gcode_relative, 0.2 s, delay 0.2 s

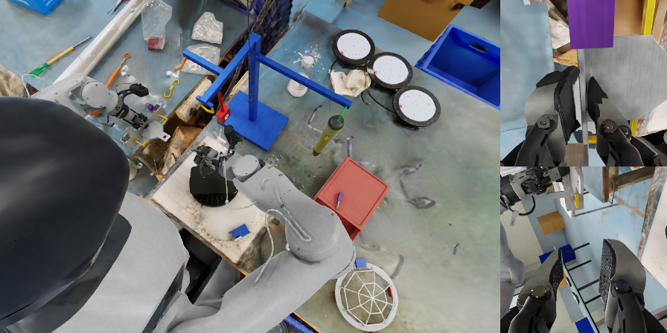R 336 117 190, -6 90 -44, -9 -44 -89, 32. L 321 388 108, 19 -22 -96, 5 -97 23, 5. Camera 190 -218 992, 25 18 -95, 58 -81 0

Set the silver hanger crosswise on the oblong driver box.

T1 G91 G1 X0.2 Y-0.3 Z-0.1 A0.0 B0.0 C0.0 S31.4
T2 G91 G1 X1.7 Y-32.5 Z7.5 A-3.2 B0.7 C0.1 S0.0
